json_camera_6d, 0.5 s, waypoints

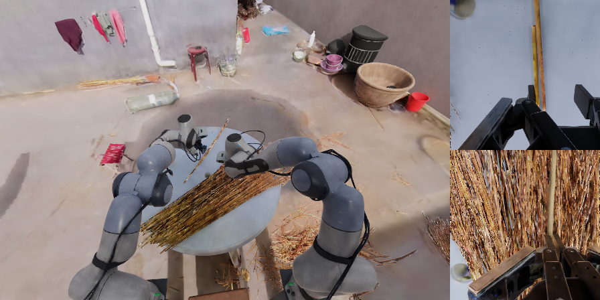R 45 164 1249, 1 65 76, 57 62 -54, 6. L -166 5 1376, 13 50 86, -85 -39 35, 50. Camera 1132, -2 -65 -76
{"right": {"position": [0.045, 0.164, 1.249], "rotation": [0.823, -0.437, 0.362, 0.567, 0.623, -0.539], "gripper": 0.006}, "left": {"position": [-0.166, 0.005, 1.376], "rotation": [-0.513, 0.775, -0.370, -0.849, -0.393, 0.354], "gripper": 0.050}}

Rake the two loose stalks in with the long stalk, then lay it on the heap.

{"right": {"position": [0.046, 0.165, 1.249], "rotation": [0.823, -0.437, 0.362, 0.567, 0.623, -0.539], "gripper": 0.024}, "left": {"position": [-0.150, 0.028, 1.411], "rotation": [-0.456, 0.797, -0.395, -0.882, -0.347, 0.319], "gripper": 0.038}}
